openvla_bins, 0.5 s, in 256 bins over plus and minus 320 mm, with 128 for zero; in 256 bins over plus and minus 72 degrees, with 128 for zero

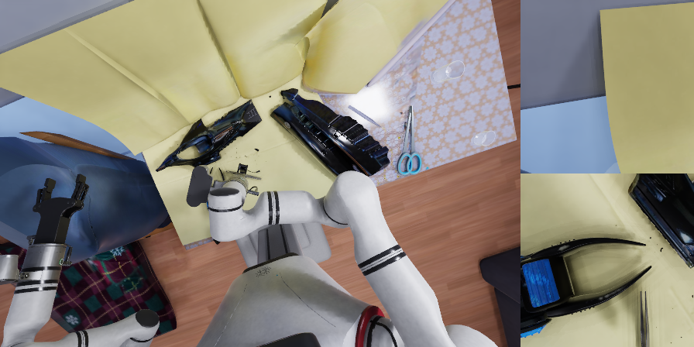R -58 6 714, 0 -17 99, 24 -96 -17, 20. L -441 22 511, -13 -90 42, 99 -13 1, 63. Camera 749, 0 17 -99

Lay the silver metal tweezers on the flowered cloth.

127 127 136 128 128 128 82 128 128 128 128 128 128 255
